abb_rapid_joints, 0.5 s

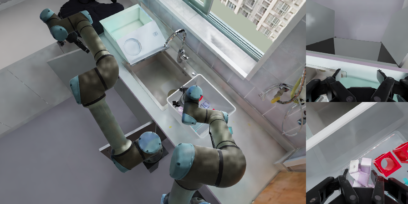R joints 132 -68 111 -143 -82 167, 321 313 758, 4 22 -98, 84 -54 -9, 60. L joints 175 -42 41 -81 -110 82, 36 976 898, 33 -18 -93, -5 98 -20, 88. Camera -132 8 1928, 26 34 -91, 80 -60 0
T_ROB_R: MoveAbsJ [132.3,-67.8,110.7,-143.2,-82.1,167.1], vmax, fine, tool0;
T_ROB_R: g_MoveTo 60.2;
T_ROB_L: MoveAbsJ [174.5,-41.9,41.4,-80.8,-110.4,81.8], vmax, fine, tool0;
T_ROB_L: g_MoveTo 87.6;

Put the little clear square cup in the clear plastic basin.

T_ROB_R: MoveAbsJ [132.1,-70.0,109.8,-140.2,-82.1,166.8], vmax, fine, tool0;
T_ROB_R: g_MoveTo 59.8;
